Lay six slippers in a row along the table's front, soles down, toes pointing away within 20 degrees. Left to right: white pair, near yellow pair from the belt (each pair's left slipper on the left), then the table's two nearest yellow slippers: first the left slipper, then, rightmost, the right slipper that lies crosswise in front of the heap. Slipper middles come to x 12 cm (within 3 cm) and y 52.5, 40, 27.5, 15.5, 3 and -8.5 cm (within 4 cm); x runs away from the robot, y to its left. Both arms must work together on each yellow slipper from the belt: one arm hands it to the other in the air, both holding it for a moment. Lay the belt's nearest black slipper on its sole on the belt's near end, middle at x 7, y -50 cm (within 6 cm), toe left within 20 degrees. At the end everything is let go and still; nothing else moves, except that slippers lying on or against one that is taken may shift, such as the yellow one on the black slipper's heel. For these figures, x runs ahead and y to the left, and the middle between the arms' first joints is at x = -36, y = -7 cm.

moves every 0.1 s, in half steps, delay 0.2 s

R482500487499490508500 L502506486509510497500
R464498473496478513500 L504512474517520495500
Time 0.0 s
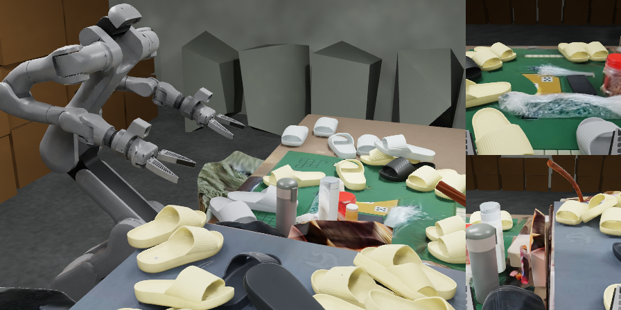C520 R467666638590532469467500405119e319622710 L507672760587537468466499406119e355617818

R453508469495472517500 L504522466523526494500
R451518467497470520500 L505528462525530494500
R454524463497468520500 L507530461525530494500
R456522464495468519500e475508386 L507530463525530494500
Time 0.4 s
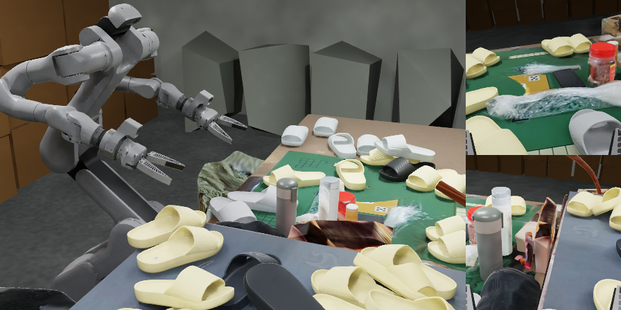C520 R459666632590540482483494402119e316624702 L508674755583538461453512412119e360620823

R458524460495468519500e479496378 L506530465525530494500
R460526462497466520500 L506530467525530494500
R463526459497466520500 L506528468523530494500
R467522456497466520500 L508526469523532494500
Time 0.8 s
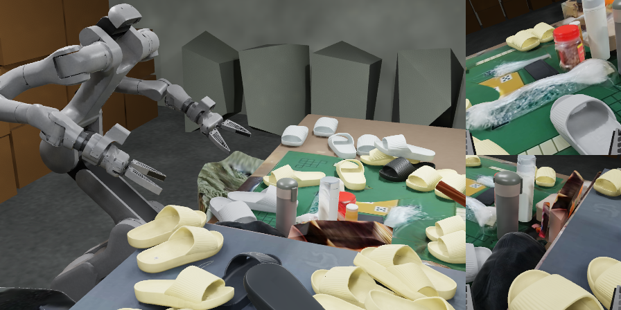C520 R448671623585553500507490401119e313625680 L508680747576543451437528428119e372625833

R473522455497466518500 L507526471525532494500
R477522455497466518500 L509526471526530492500
R480522450495466517500 L509524473526530492500
R485522449497466518500 L507524473525530494500
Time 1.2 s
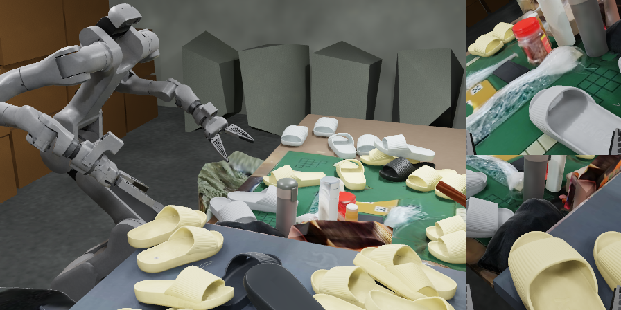C520 R440677615574564519531492405119e315622657 L509686741566549443425542449119e386628841

R493524446497466518500e557458386 L508522475526530492500
R501524445497466516500e566450390 L508522477524530492500
R504524464500472514500 L506522477523532494500
R508520477500480510500 L506520477523532494500
